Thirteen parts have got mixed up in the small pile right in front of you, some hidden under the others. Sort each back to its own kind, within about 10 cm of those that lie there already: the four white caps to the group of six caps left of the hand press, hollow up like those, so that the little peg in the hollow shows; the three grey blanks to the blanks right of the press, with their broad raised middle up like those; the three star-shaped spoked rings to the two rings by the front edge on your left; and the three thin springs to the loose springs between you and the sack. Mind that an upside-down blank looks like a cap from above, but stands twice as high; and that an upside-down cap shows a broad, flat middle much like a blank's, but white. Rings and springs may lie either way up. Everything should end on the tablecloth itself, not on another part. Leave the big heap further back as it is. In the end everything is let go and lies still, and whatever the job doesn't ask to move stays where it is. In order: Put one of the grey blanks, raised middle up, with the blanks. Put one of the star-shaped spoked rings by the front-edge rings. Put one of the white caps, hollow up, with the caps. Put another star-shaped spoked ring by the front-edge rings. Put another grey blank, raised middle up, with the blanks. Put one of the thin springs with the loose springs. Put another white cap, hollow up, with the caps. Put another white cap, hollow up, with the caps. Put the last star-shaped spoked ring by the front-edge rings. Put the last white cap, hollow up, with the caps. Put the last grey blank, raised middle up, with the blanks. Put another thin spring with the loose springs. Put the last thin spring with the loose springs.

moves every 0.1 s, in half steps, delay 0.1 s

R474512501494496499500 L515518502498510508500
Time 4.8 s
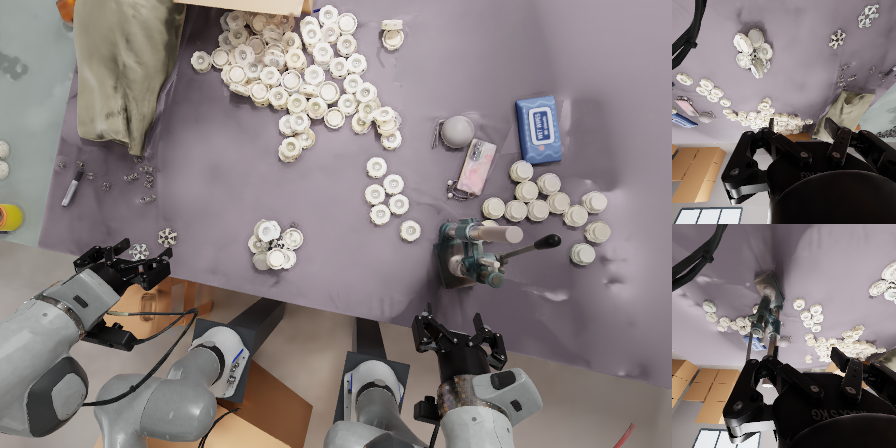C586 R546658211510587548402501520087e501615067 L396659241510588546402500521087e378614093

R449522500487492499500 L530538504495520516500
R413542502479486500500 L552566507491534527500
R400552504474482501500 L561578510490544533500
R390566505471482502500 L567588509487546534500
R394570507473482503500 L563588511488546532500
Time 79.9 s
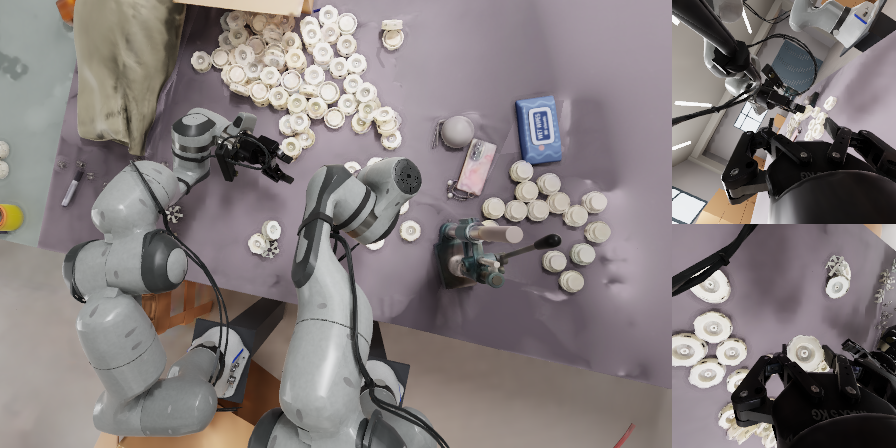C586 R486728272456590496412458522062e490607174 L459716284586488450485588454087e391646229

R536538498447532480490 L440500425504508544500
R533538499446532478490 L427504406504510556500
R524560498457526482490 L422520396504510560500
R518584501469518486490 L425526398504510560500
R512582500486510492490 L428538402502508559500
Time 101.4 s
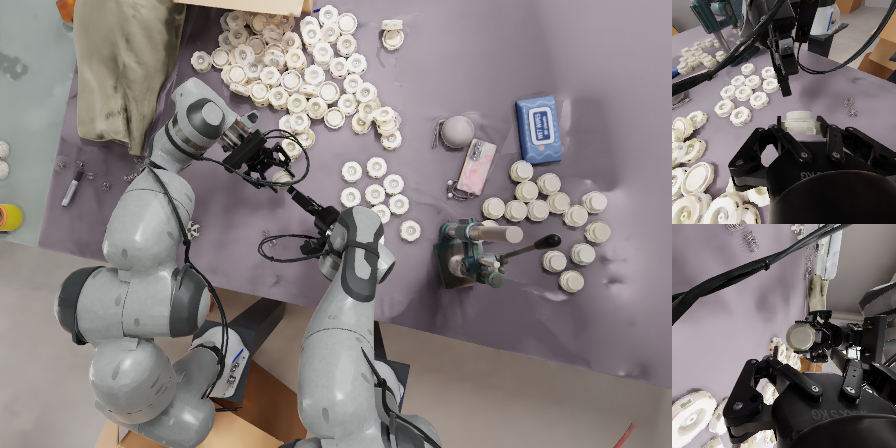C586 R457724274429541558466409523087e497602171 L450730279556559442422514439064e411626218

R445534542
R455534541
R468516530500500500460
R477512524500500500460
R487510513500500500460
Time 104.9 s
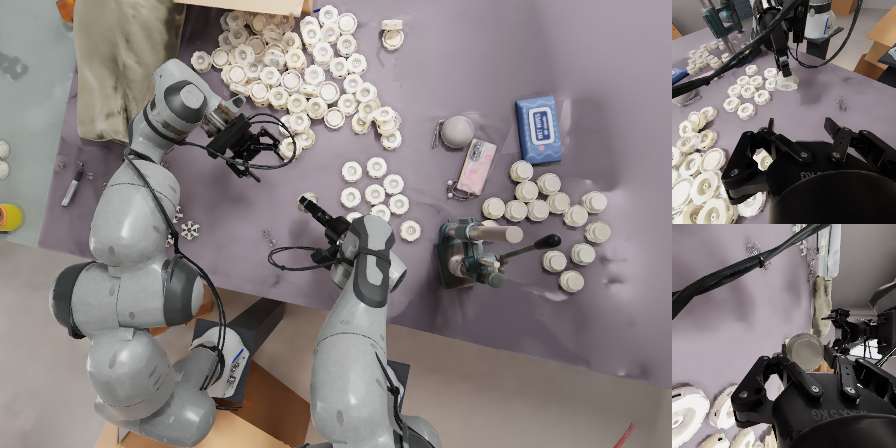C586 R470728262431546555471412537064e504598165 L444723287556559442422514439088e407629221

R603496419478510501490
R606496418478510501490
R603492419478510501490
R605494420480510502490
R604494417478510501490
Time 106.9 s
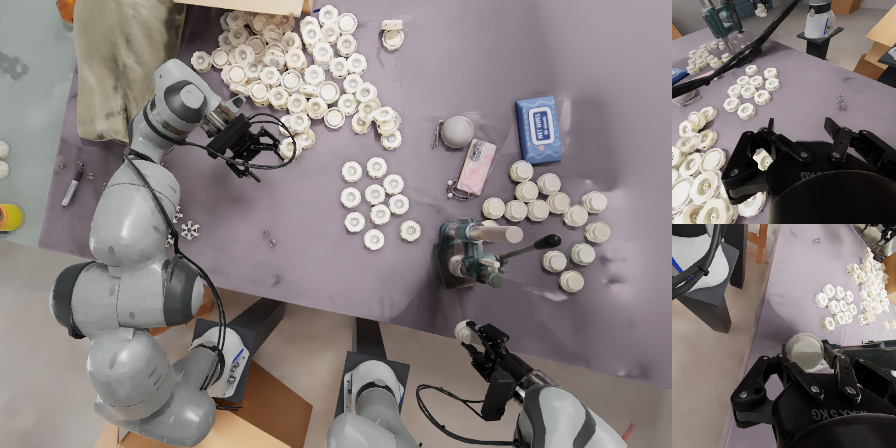C586 R575716180453580538507461592064e523589113 L443723287556559442422514439088e407629221

R638510507479520500490
R634512516480520498490
R633516527480520498490
R631518533483520497490
R629520541485518498490
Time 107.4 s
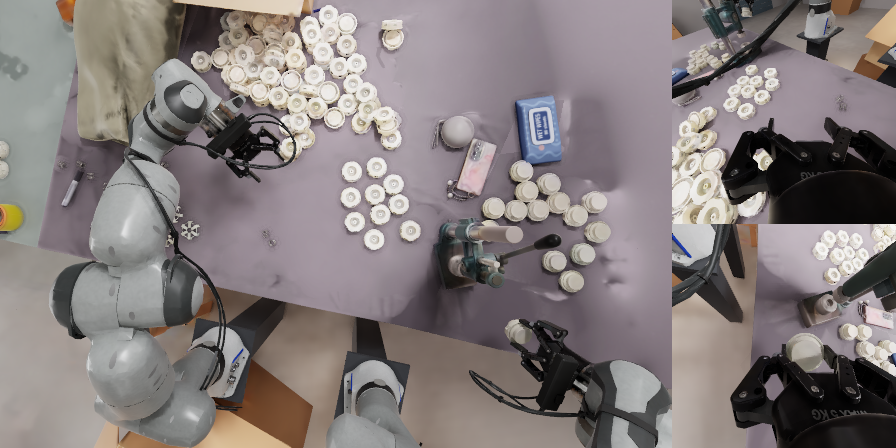C586 R613720183462588529525480595064e541595144 L443723287556559442422514439088e407629221

R630522544485518498490
R628522550486520496490
R627524552484520495490
R624524554486520496490
R624526557486518496490
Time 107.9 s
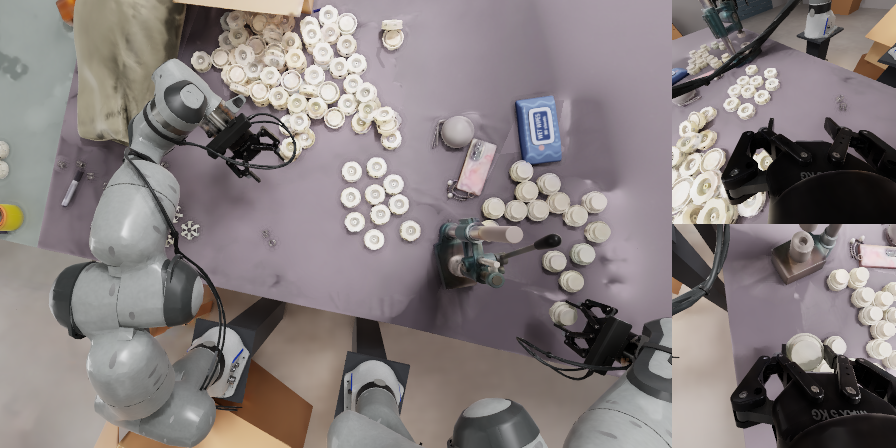C586 R642726193469592523540490591064e556610164 L444723287556559442422514439088e407629221

R624528557489518496490
R623526559487518495490e580606517
R617536557489518496490 L490504473510506506494
R610546553489518496490 L479508448520512514494
R583572540492512498490 L468514409532518524482
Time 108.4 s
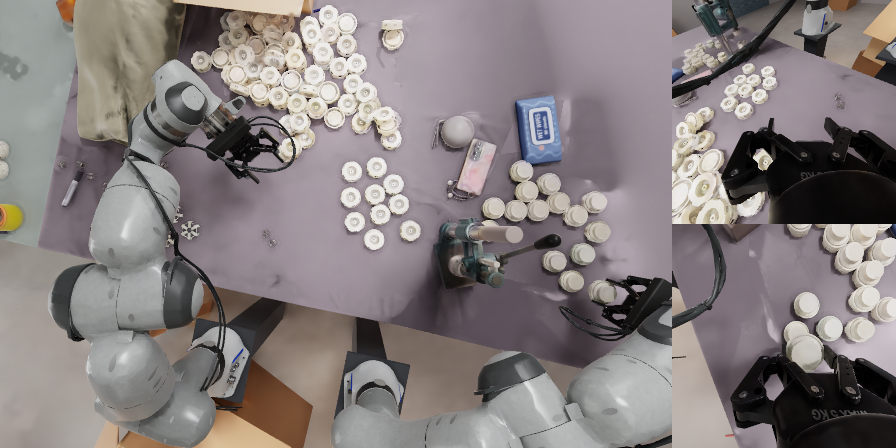C586 R672735206477596517555498584064e574635171 L442724284553563442420514442085e408625217

R562584536494508499490 L458522390538524527486
R533574522 L453538382539528528476
R517560515 L455546388537530528484
R504538509 L461544408530526527483
R501528510 L467540422525522524492
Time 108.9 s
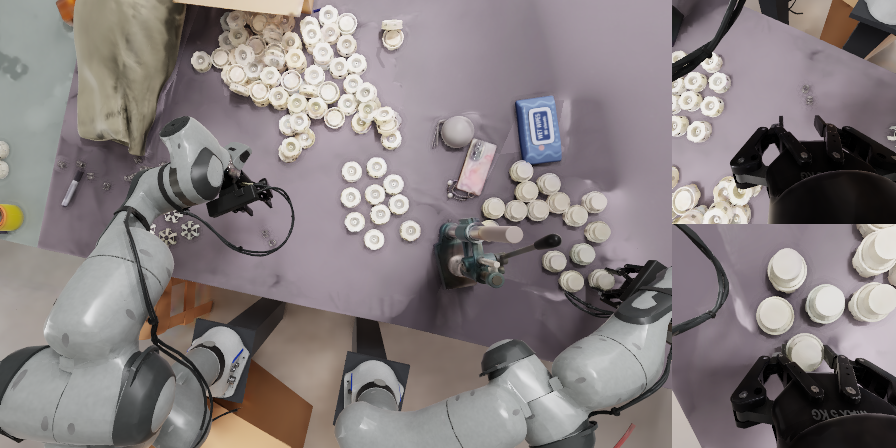C586 R683754210478597515559501581064e585661167 L430733256519589459405506470057e410600191

R501516510501500498515 L476528451516514516489
R500510507501500498515 L484520465512510512500
R500510507501500498515 L492508486504504505500
R500508507501500498509 L497502494
R500502507
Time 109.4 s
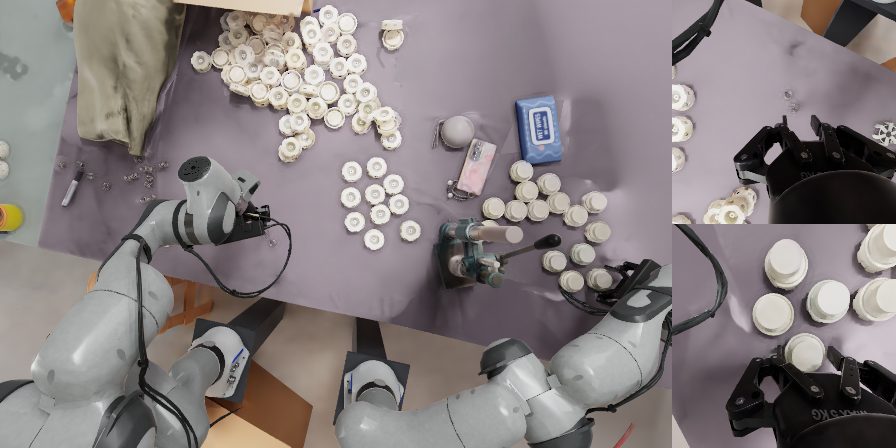C586 R683756211479597515559501580079e586662167 L427737249507594466402500478046e408595183

R500500507
R500502504
hold
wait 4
R501474498 L502522492500496500500
R501450498 L503544483500492500500
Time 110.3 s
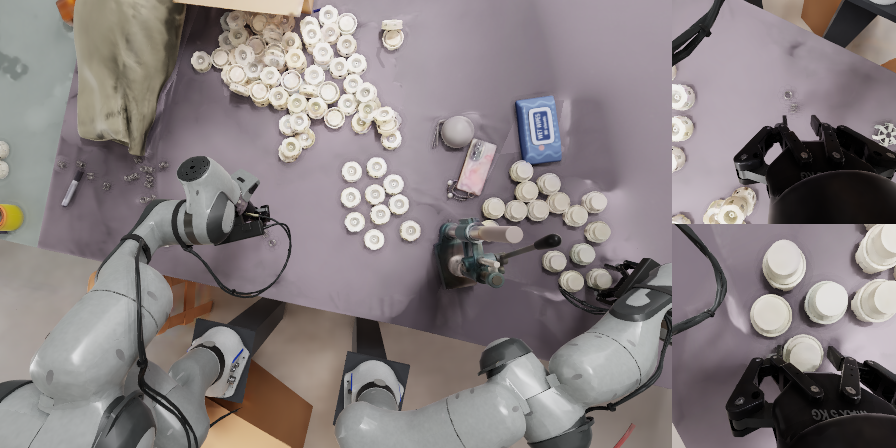C586 R683756211480597515559500581078e585661167 L427737248508594466403500477046e408596183

R499416497496500495500 L503564479502492501500
R498402496491500492500 L506566482
R493412500487500487507 L505550487
R493428500488500486507 L503540490
R495456497491500488507 L502528492500500500460
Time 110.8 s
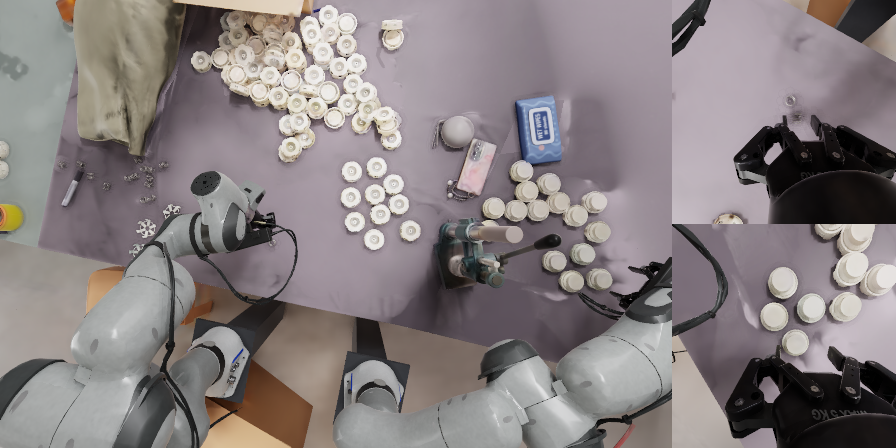C586 R684733212488599508559500581086e580648171 L428752243509594466404500473046e413599188

R495470497495500492500 L504524493500500500460
R496488495 L502514497500500500460
R499498495 L499506502500500500466
L498500503500500500475
L499500502500500500483
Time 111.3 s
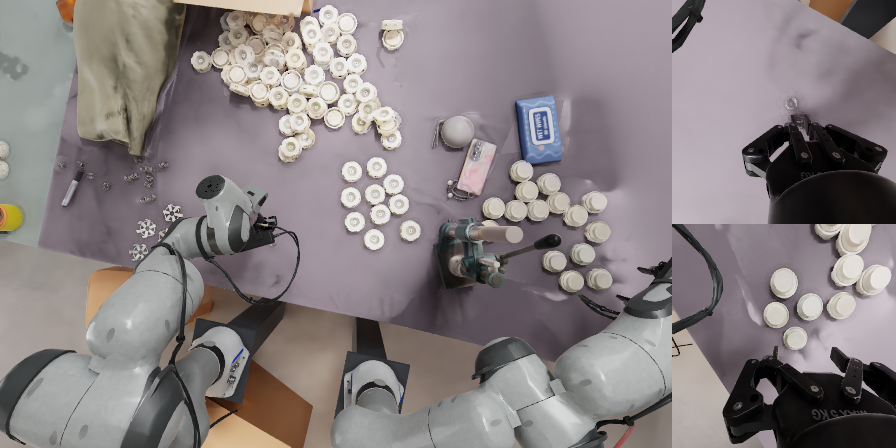C586 R683729211492599506559500580087e575642174 L428755242509594466404500473018e414600189

L502500501500500500483
L502500501500500500483
L502482501
L500466500
L498448499
L495444497
L497458498
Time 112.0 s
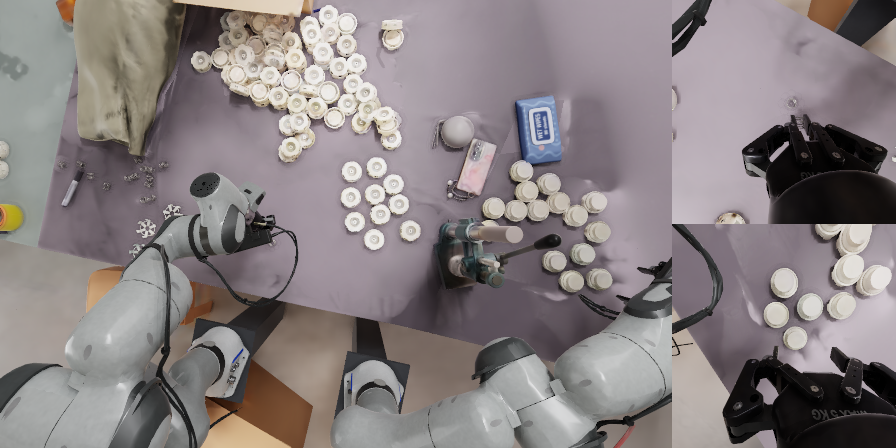C586 R683729211492599506559500581087e575642174 L428746243510594467404501473017e411597186

L497470498
L497490498
L497496498
L499500497
hold
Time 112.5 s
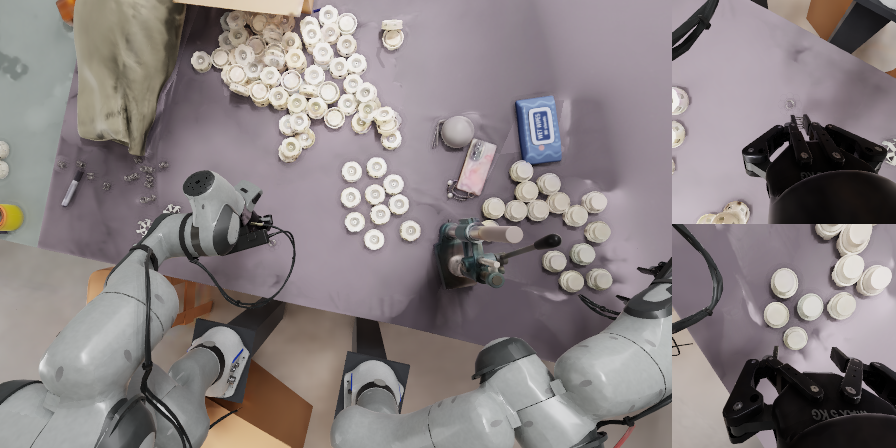C586 R683729211492599506559500581087e575642174 L428742242510594466404500473017e408595182

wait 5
L473494514
L448488530
L412480551
L398478559
L390482565
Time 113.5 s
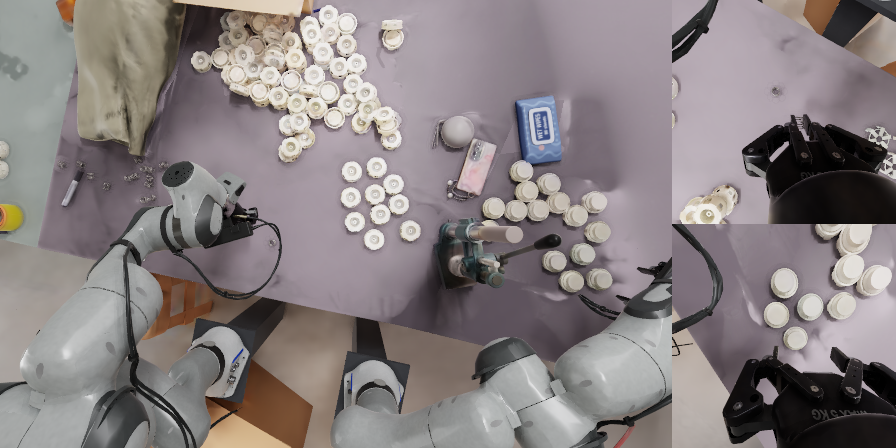C586 R683729211492599506559500581087e575642174 L412739251509594467404500473017e405596185

L390484565
L389486567
L389488567
L389492567
L390496565
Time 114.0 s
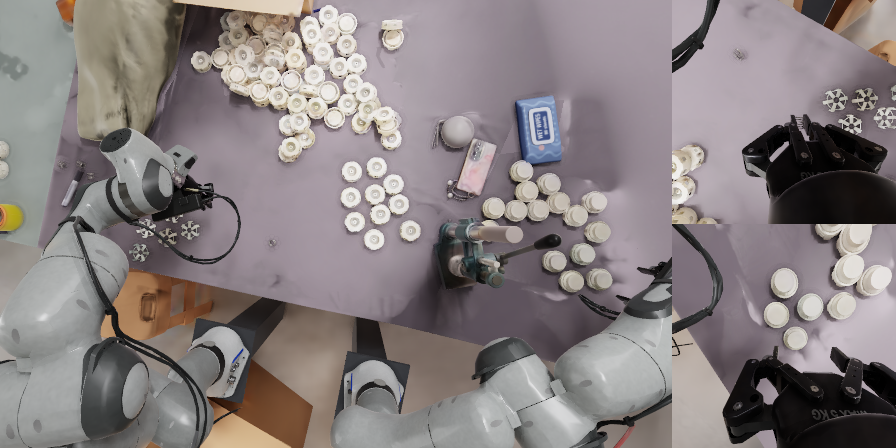C586 R683729211492599506559500581087e575642174 L386735266509594467404500473017e401601195

L389500567
L391502568
L389508570
L392512569
L417544554
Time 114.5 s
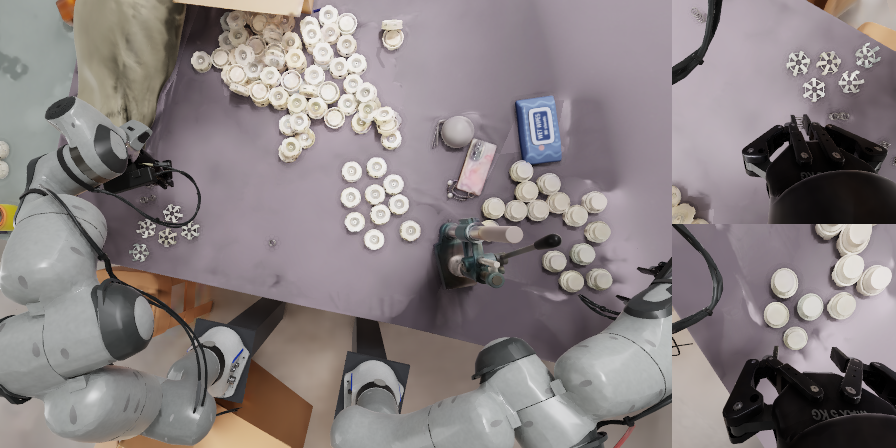C586 R683729211492599506559500581087e575642174 L356735283508594467404499473017e395612210

L444574539
L481584521
L494568515
L503540506
L502528504
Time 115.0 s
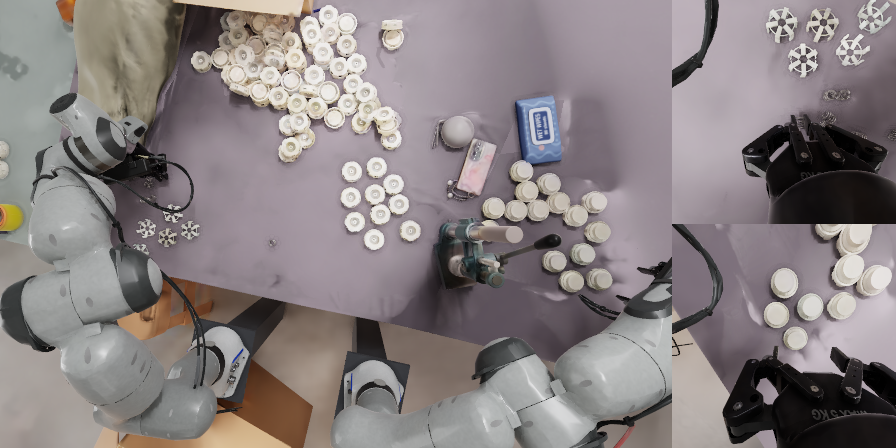C586 R683729211492599506559500581087e575642174 L345752289508594466404499473017e389627221

L502520501501500498515
L501510503501500498515
L503502502501500498515
L503502502499500497507
hold
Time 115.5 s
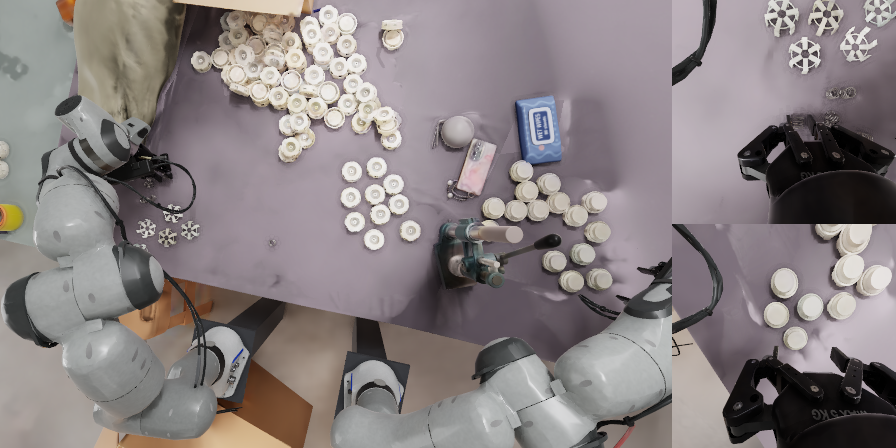C586 R683729211492599506559500581087e575642174 L345754289508594466404499473033e389628222

hold
hold
hold
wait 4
L499470502502502501500
L497440505
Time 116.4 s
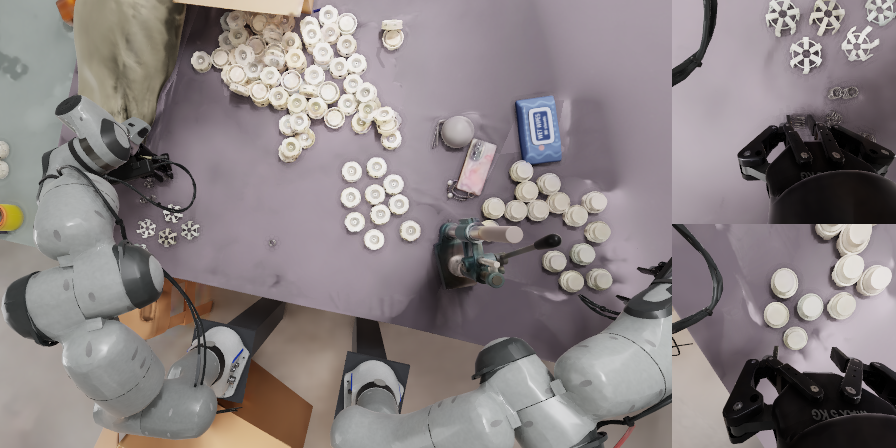C586 R683729211492599506559500581087e575642174 L345754290509594466404500474033e389625220

L521402492508520495500
L546394474512536491500
L586432444516540493500
L606474426516538496500
L616502417515536497505
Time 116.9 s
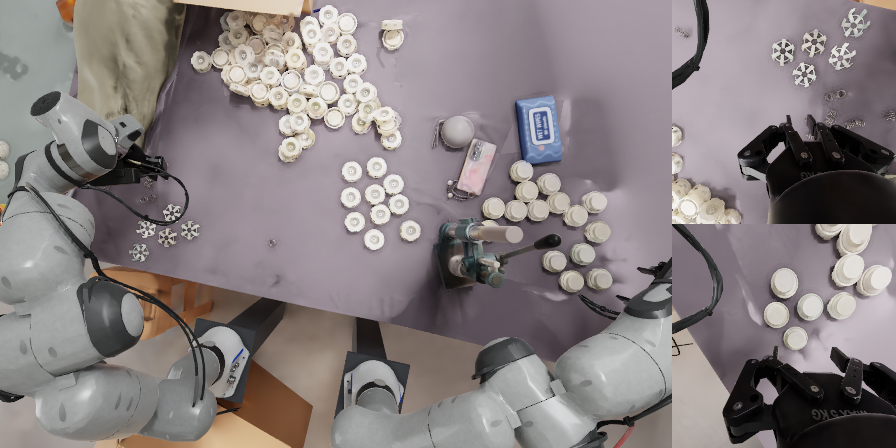C586 R683729211492599506559500581087e575642174 L357733285508596473400508498033e392610207

L614498421514536496505
L608490422514536496506
L610494423514536496500
L613502422515536497500
L613504422514536499500
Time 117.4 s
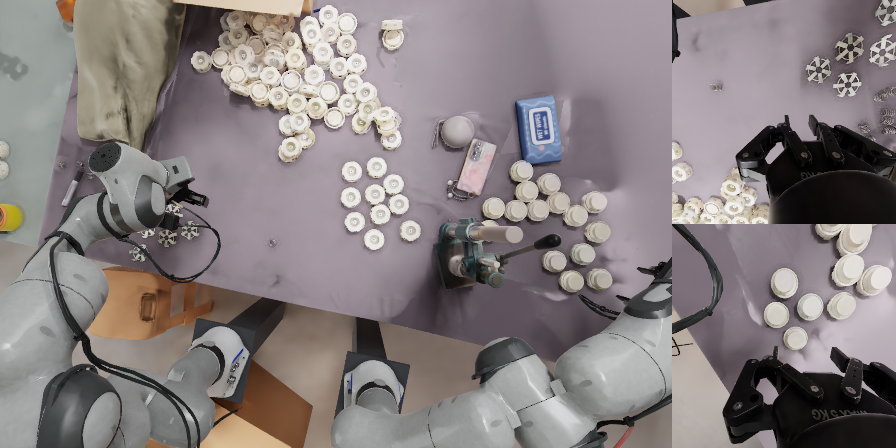C586 R683729211492599506559500581087e575642174 L387733265504598483406510533039e395594184

L612506424514536499500
L612510424514536499500
L611512426513536501506
L611514426512536503506
L595512437511530502505
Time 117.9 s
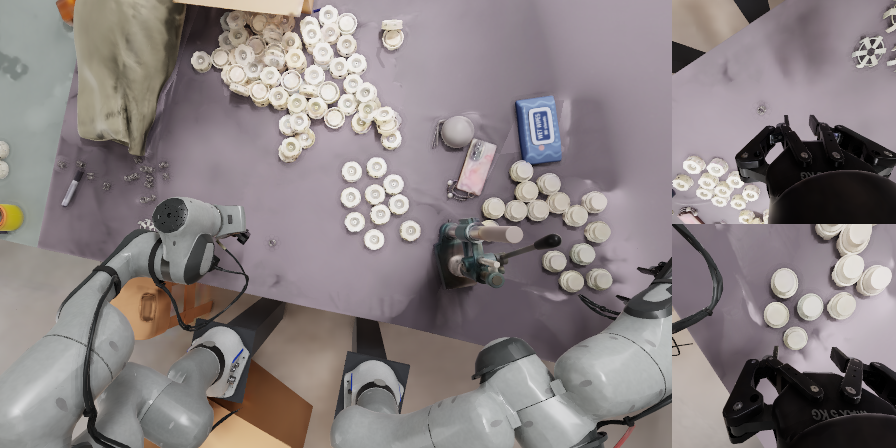C586 R683729211492599506559500581087e575642174 L420735245501600494425504566045e395589168

L580512447509524501500
L549510464506518501500
L539506474504512500500
L514502488502506501500
L503500495
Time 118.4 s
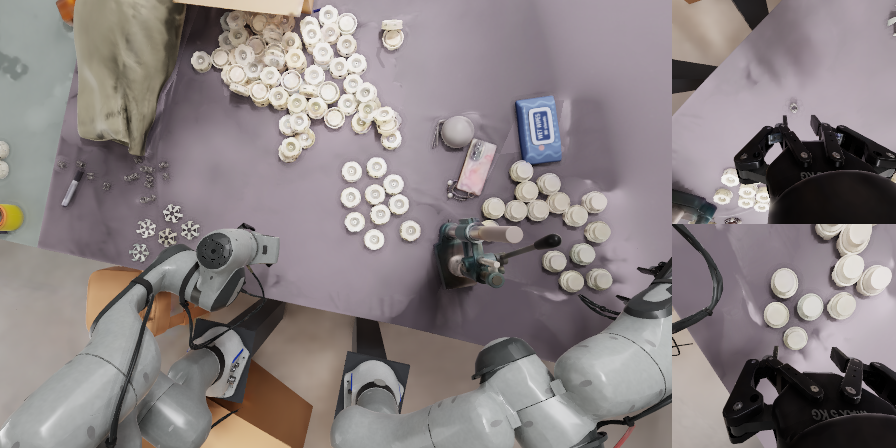C586 R683729211492599506559500581087e575642174 L434737236500600499436501577045e397588165

hold
hold
hold
hold
hold
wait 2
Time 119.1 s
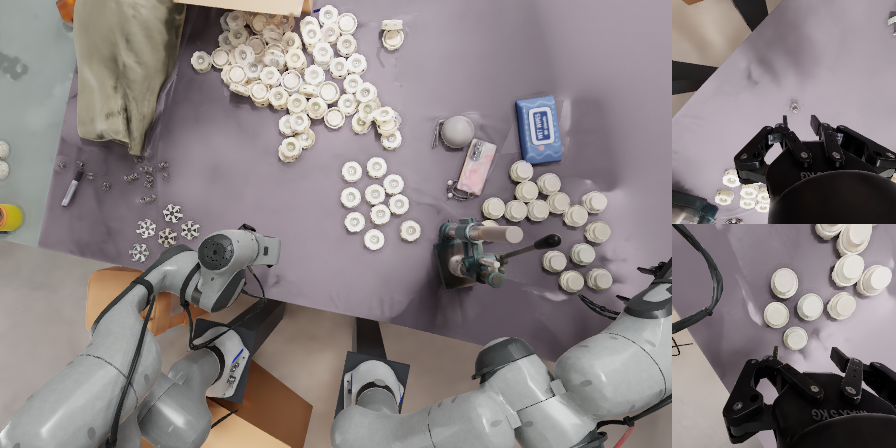C586 R683729211492599506559500581087e575642174 L434737236499600499436500577045e398589165

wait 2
L500524500
L499548502
L499568502
L502568504
L504552505
L504542505
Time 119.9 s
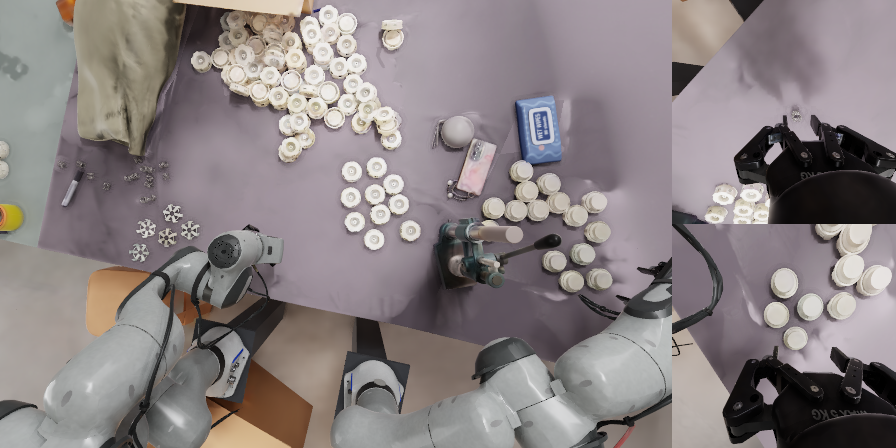C586 R683729211492599506559500581087e575642174 L433749236499600499436500577045e405592175

L503530502501500498460
L501526503501500498460
L502514501500500500460
L502508501500500500467
L503500502500500500476
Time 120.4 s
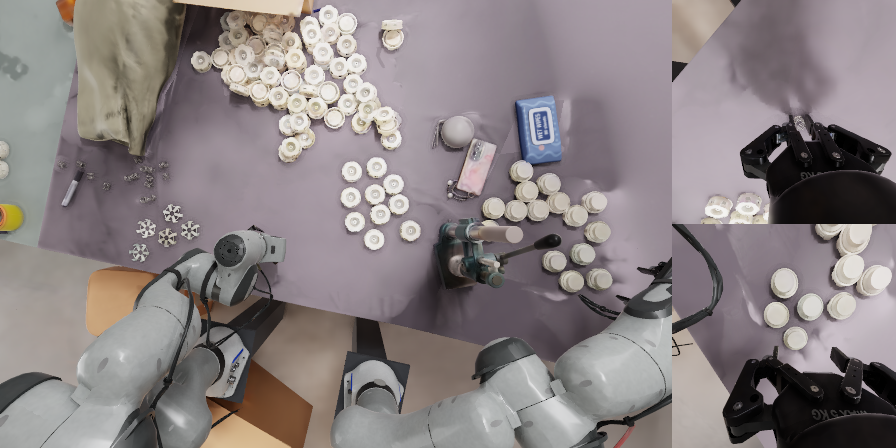C586 R683729211492599506559500581087e575642174 L433756236499600500436500577022e409595181

L500500500500500500482
L500500500500500500482
L500500500500500500482
L500484500
L500466500
L500448500
L499444497
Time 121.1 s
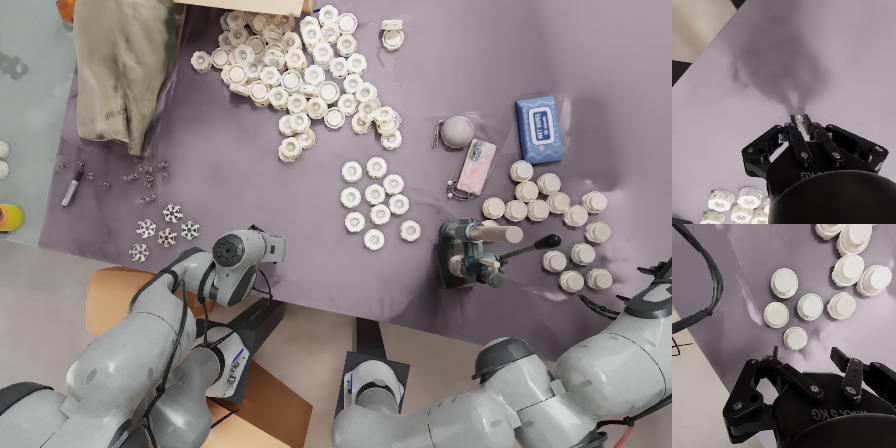C586 R683729211492599506559500581087e575642174 L433750237500600500436500577019e407593177

L498458499
L499472497
L498490499
hold
hold
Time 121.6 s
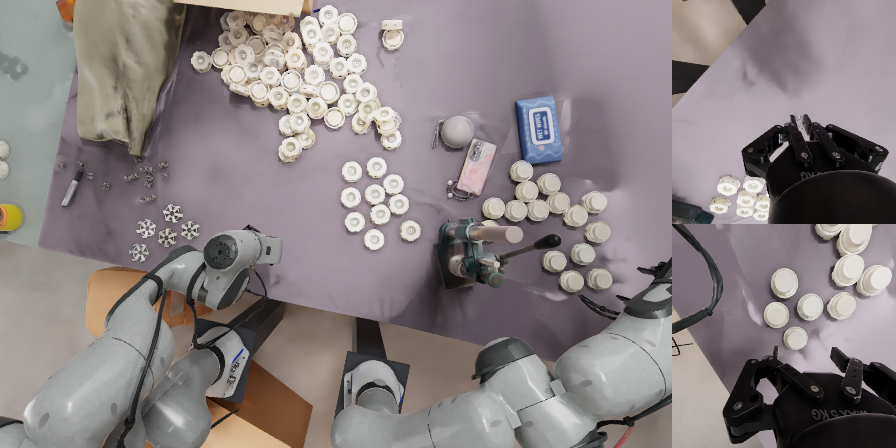C586 R683729211492599506559500581087e575642174 L433743236499600500436500577019e401590170

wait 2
L474494513500496500490
L447488527500490500490
L408480546500486500490
L392476553500484500490
L382478558500482500490
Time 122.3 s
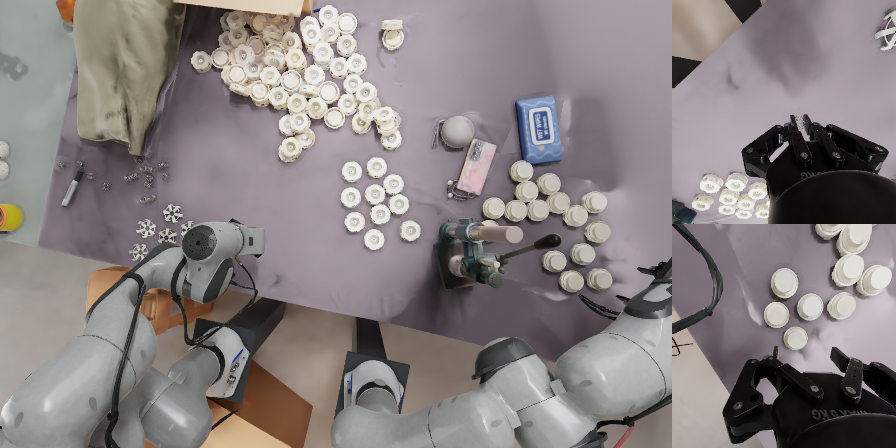C586 R683729211492599506559500581087e575642174 L420741243500600500430500571019e397590170

L382480558498482499490
L385484558498482499490
L384488559498480499490
L386494560499480502490
L386496560500482500490
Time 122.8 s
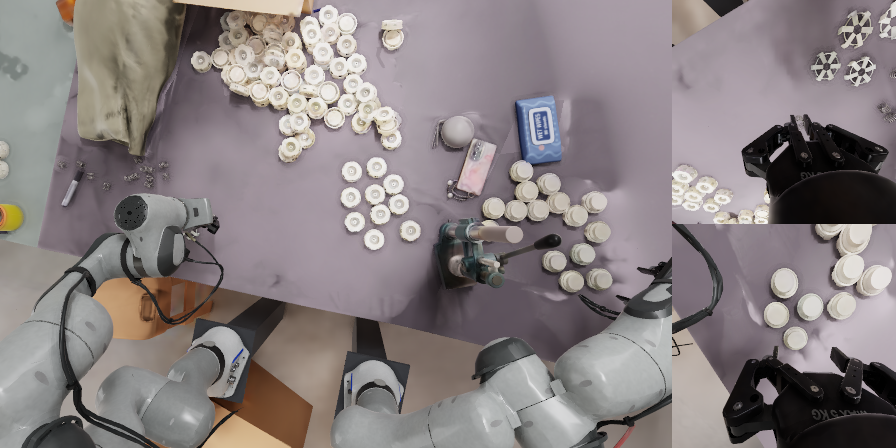C586 R683729211492599506559500581087e575642174 L386736259499600500416500555019e392591175

L386500560498482499490
L384502559499480497490
L385506562498482499490
L386508563498482499490
L412542551498486499490
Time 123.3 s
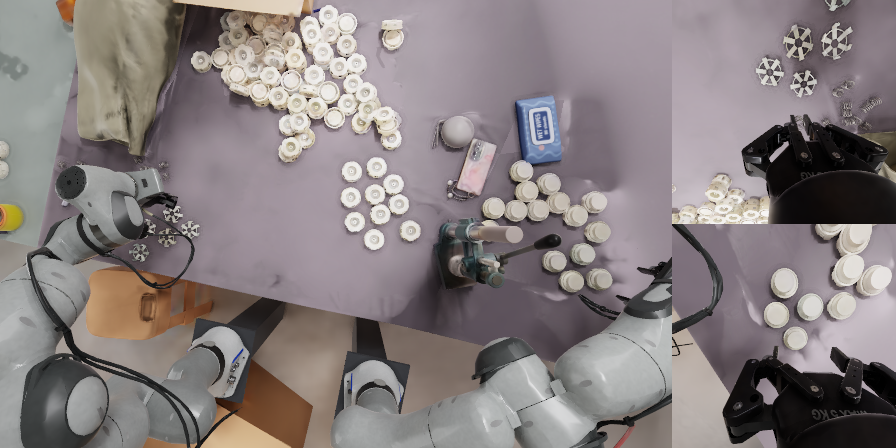C586 R683729211492599506559500581087e575642174 L355737274499600499408499539019e390597190

L436570539501490498490
L474582520
L493568512
L503540506
L502530504
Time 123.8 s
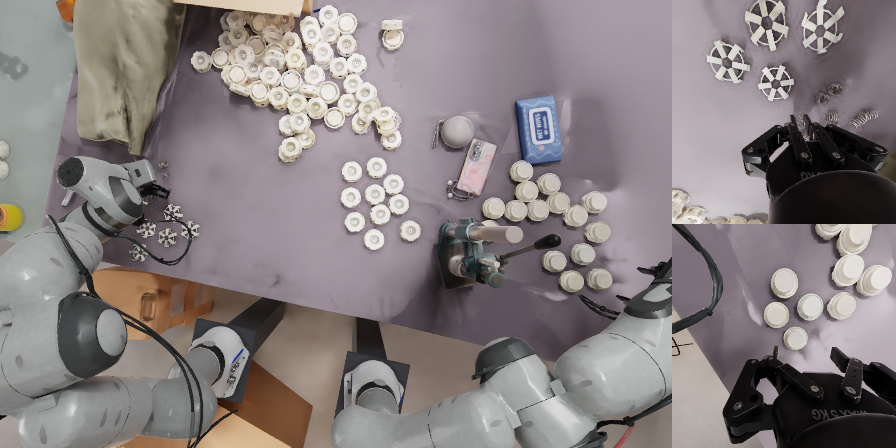C586 R683729211492599506559500581087e575642174 L346752278499600499406500535019e388607204

L500516504501500498515
L502506504501500498515
L502498504501500498515
L502500501500500500508
hold
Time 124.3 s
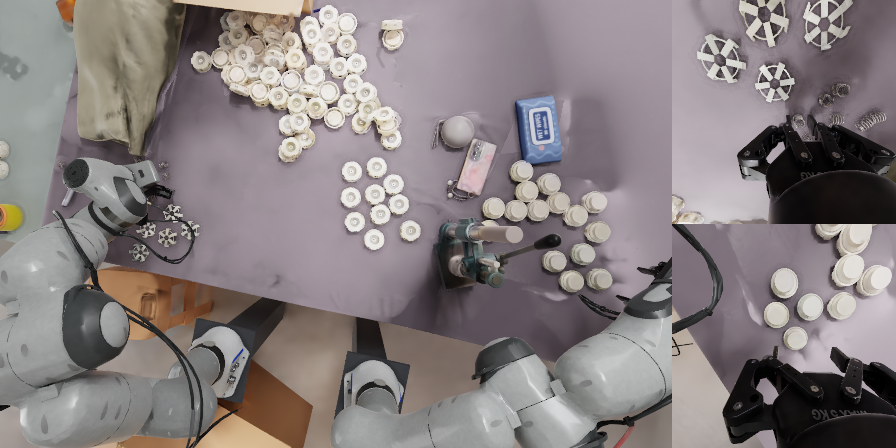C586 R683729211492599506559500581087e575642174 L346755279499600499406500535034e388609206

hold
hold
hold
L502476501
L502454501
L501418498498500499527
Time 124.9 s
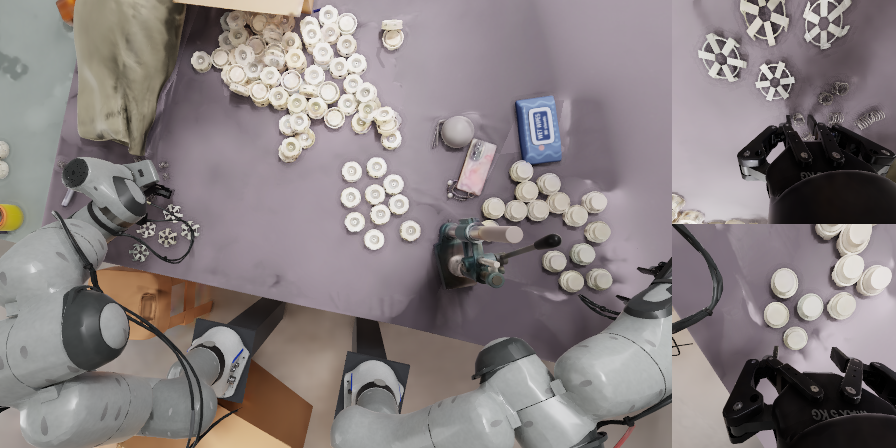C586 R683729211492599506559500581087e575642174 L346751280499600500406499535034e388607203

L500406493498500499527
L499414495498500499540
L501430494499500502535
L501456498499500502535
L501470498499500502526
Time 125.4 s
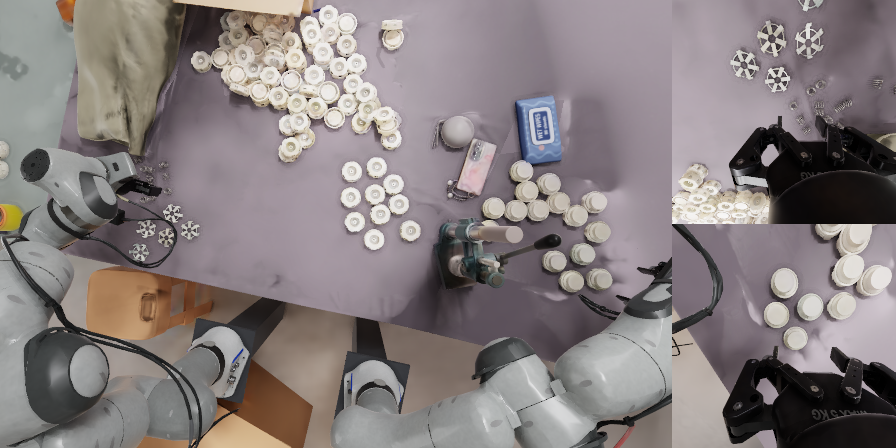C586 R683729211492599506559500581087e575642174 L346732279500600500406500535066e388599193

L499488497500500500518
L498496499499500502509
hold
hold
hold
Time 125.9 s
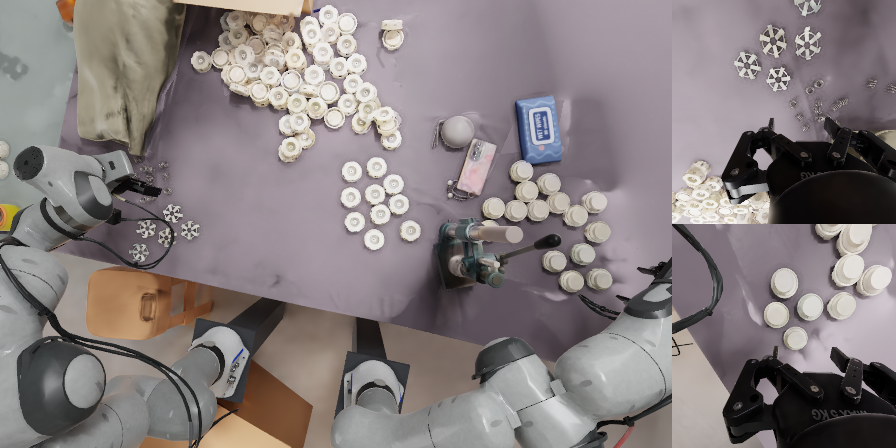C586 R683729211492599506559500581087e575642174 L346729279500600499406500534087e388597190

hold
hold
hold
hold
hold
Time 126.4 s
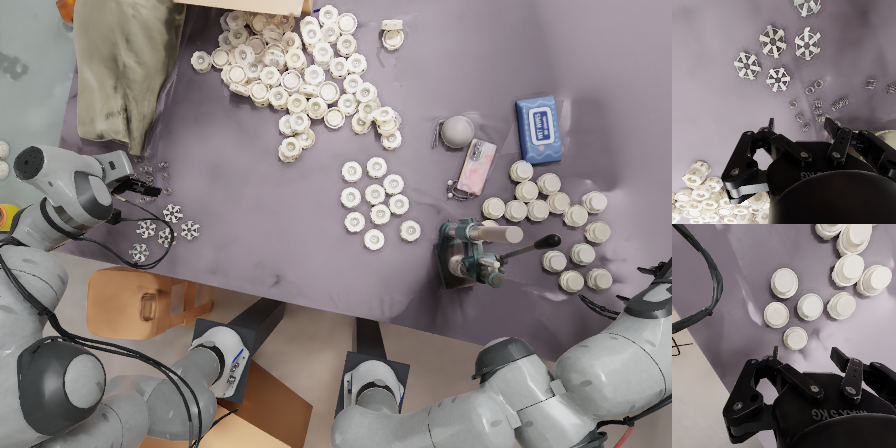C586 R683729211492599506559500581087e575642174 L346729279499600499406500535087e388597190

hold
hold
hold
hold
hold
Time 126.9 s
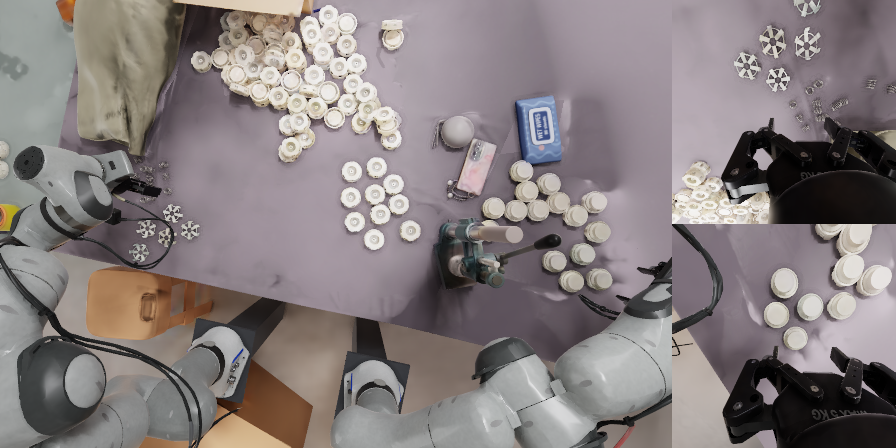C586 R683729211492599506559500581087e575642174 L346729279499600499406500535087e388597190

hold
hold
hold
